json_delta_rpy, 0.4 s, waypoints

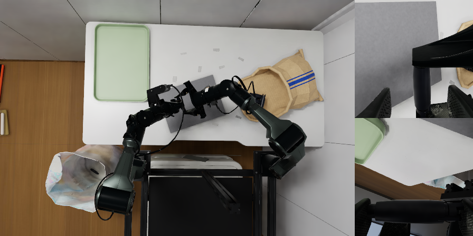R 255 116 165, -19 72 -67, -83 -48 -28, 71. L 252 145 186, 35 -57 -75, 18 -74 65, 43. Camera 160 190 1116, 4 -6 -100, 2 -100 6

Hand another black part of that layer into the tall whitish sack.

{"right": {"position": {"x": 1.0, "y": 9.7, "z": 8.6}, "rotation": {"roll": 0.1, "pitch": -0.5, "yaw": -0.1}, "grip": 0.30}, "left": {"position": {"x": 4.7, "y": -12.2, "z": -13.0}, "rotation": {"roll": -0.4, "pitch": 0.8, "yaw": -0.2}}}
